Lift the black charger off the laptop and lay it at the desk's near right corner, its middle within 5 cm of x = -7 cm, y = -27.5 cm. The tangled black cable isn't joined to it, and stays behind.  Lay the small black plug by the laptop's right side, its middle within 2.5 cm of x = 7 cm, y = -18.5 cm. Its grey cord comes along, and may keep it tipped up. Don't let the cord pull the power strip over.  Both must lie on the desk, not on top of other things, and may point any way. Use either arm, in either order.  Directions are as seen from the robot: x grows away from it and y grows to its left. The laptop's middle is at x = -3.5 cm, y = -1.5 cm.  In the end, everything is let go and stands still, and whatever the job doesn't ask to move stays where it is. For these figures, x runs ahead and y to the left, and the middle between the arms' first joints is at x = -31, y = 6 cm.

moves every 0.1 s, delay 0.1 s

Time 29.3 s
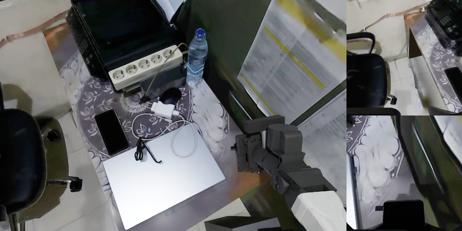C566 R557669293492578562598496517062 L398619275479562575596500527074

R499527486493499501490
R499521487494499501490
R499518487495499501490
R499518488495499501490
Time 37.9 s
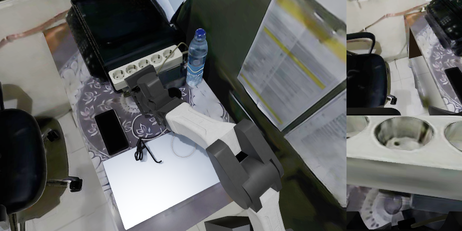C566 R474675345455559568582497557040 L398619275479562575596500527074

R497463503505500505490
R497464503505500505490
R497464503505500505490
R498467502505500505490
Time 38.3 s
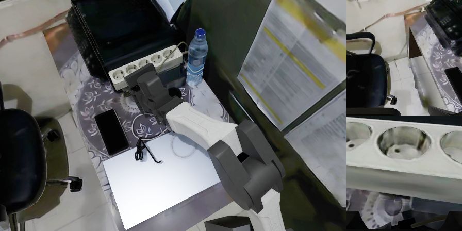C566 R473672345454557568582497557040 L398619275479562575596500527074

R498475502503500504490
R499489500
hold
R501507498
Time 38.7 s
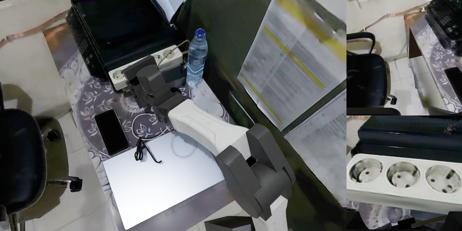C566 R473664346453552571583498556040 L398619275479562575596500527074

R501507499
R502507499
R502507499
R502506499
R501507499
R501506499
R501506499
R501506499
R512505493499499498490
R523504488498498498490
R541501479498495497490
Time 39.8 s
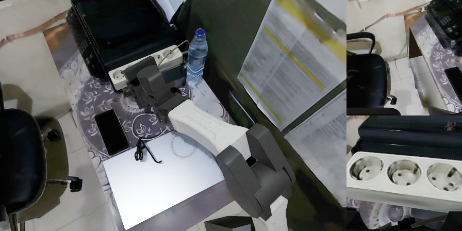C566 R473666345452554569582499557040 L398619275479562575596500527074

R554487478500494499490
R559475478503492500490
R558473478504491500490
R555478474503489499490
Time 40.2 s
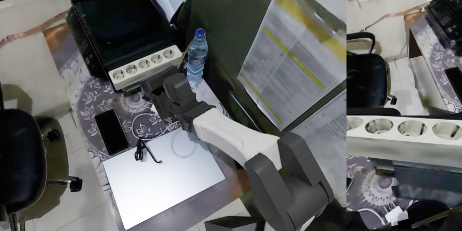C566 R495666335451559565580501560040 L398619275479562575596500527074

R555485471501488498490
R556490469500487497490
R556490469501487498490
R548494473502487498490
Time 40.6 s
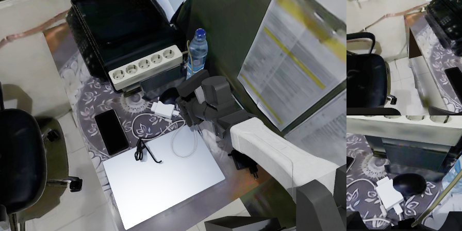C566 R515663326448562559576502565040 L398619275479562575596500527074

R541499476503487498490
R524512483503489499490
R513522487503492499490
R504528492502494499490
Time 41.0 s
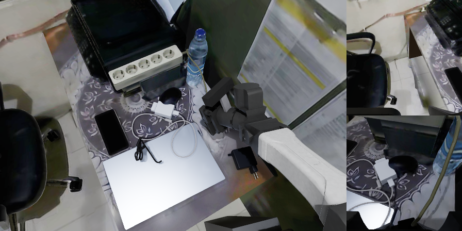C566 R526665320443561556571501571040 L398619275479562575596500527074

R502532494501496499490
R503532496499498498490
R504532493497499498490
R504522495498499498490
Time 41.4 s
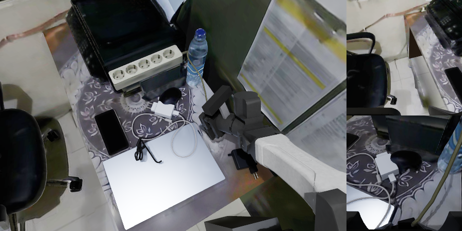C566 R525671320442559556569500573040 L398619275479562575596500527074

R504515496
R504510497
R504510497
R504510497
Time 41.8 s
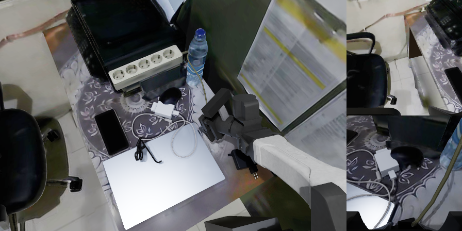C566 R525673320441559555568500573040 L398619275479562575596500527074

R504510497
R503509497
R502506498
R501502500
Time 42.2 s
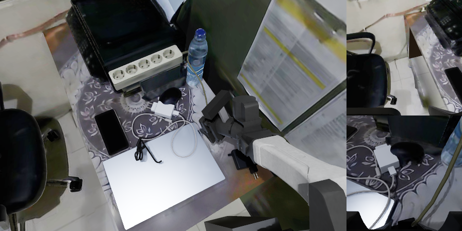C566 R526675319442561554568500573040 L398619275479562575596500527074

hold
hold
R500500500500500500514
R500500500499500500512
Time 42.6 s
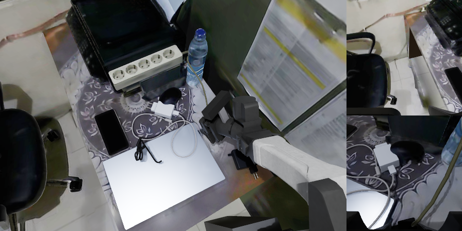C566 R526675319442561554568499573041 L398619275479562575596500527074

R500500500499500500510
hold
R498499500
R498498501
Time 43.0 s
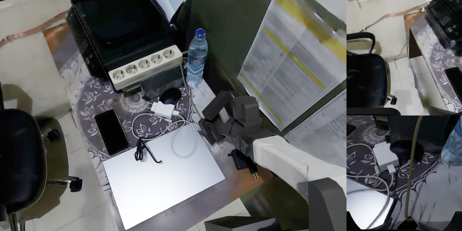C566 R527676319442561554568500573051 L398619275479562575596500527074

R498498501
R504486497
R510475493
R516458489503500501500
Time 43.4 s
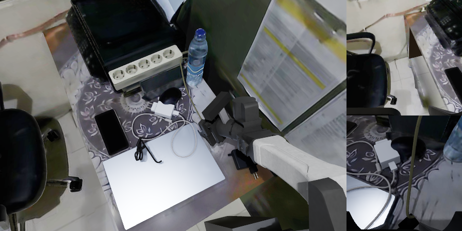C566 R528676315443565550568503573051 L398619275479562575596500527074

R519444490506500501500
R518440495509499502500
R515442499511498502500
R508458504510498501500
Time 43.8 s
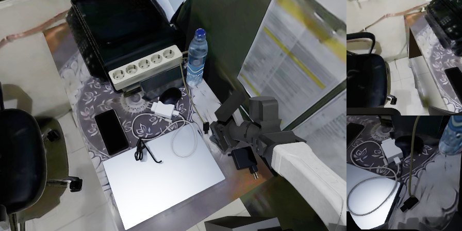C566 R534665309443566549569505572051 L398619275479562575596500527074

R502472506509498500500
R500482507507499500500
R500484505506499500500
R500484505506500500500
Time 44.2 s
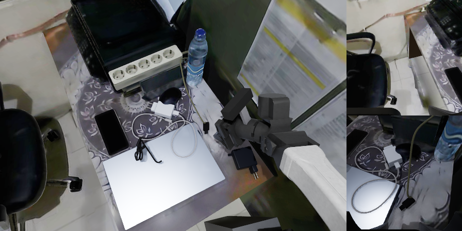C566 R535660310442564551568503573051 L398619275479562575596500527074

R500484505505500500500
R500486505505500500500
R500490504504500500500
R500495502
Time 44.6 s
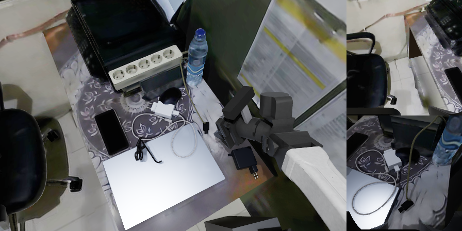C566 R535657310442561553568500573051 L398619275479562575596500527074

R500498502
R500500502
R500500501
hold
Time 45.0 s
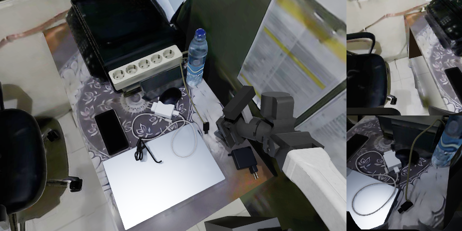C566 R535656311442561554568500573051 L398619275479562575596500527074

hold
hold
hold
hold
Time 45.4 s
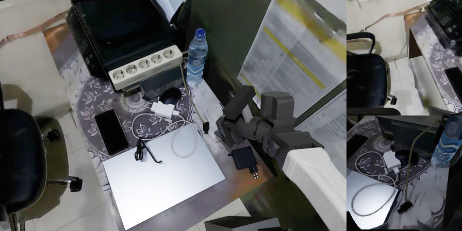C566 R535656311442561554568500573051 L398619275479562575596500527074

hold
hold
hold
hold
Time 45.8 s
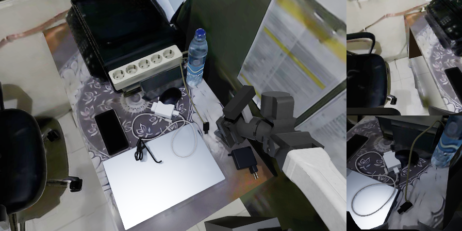C566 R535656311442561554568500573051 L398619275479562575596500527074

hold
hold
hold
hold
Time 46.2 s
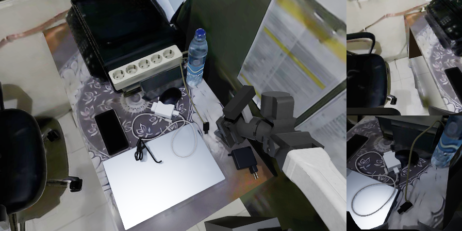C566 R535656311442561554568500573051 L398619275479562575596500527074

done
